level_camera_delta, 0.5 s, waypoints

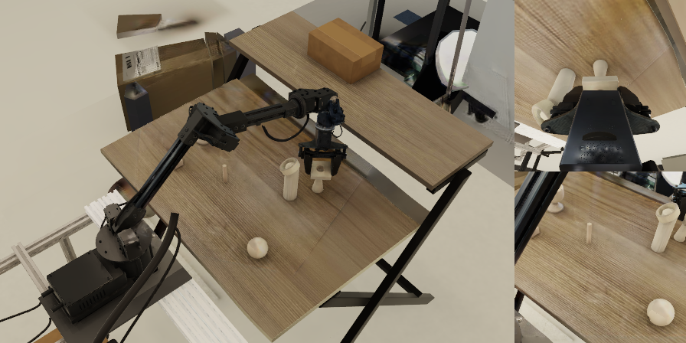R 133 921 852, -4 95 -30, 100 3 -3, 43. Camera 993, 0 74 67, 100 0 0

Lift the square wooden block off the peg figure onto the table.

R489446479501517503457
